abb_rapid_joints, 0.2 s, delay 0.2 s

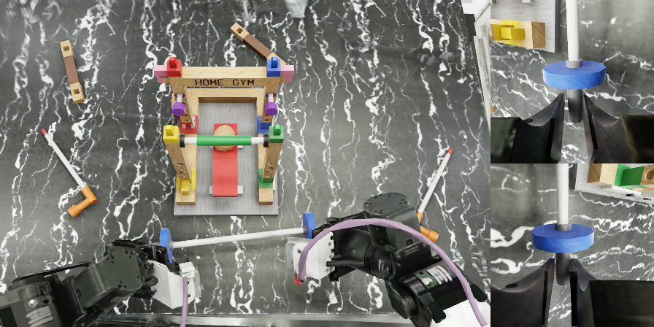R joints 25 56 24 -23 -21 -76, 215 -175 70, 35 56 -75, 86 14 50, 16. L joints -60 54 23 -18 -13 34, 166 130 68, 51 -43 -75, -85 -14 -50, 16. Camera 61 -27 803, 34 0 -94, 4 -100 2
T_ROB_R: MoveAbsJ [24.9,56.3,24.4,-22.5,-21.4,-76.1], vmax, fine, tool0;
T_ROB_R: g_MoveTo 15.9;
T_ROB_L: MoveAbsJ [-59.5,54.3,22.8,-18.1,-12.8,33.9], vmax, fine, tool0;
T_ROB_L: g_MoveTo 15.9;

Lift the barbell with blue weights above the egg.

T_ROB_R: MoveAbsJ [28.3,51.4,44.3,-45.5,-18.3,-71.2], vmax, fine, tool0;
T_ROB_R: g_MoveTo 0.0;
T_ROB_L: MoveAbsJ [-56.6,50.7,44.4,-43.5,-9.8,37.6], vmax, fine, tool0;
T_ROB_L: g_MoveTo 0.7;
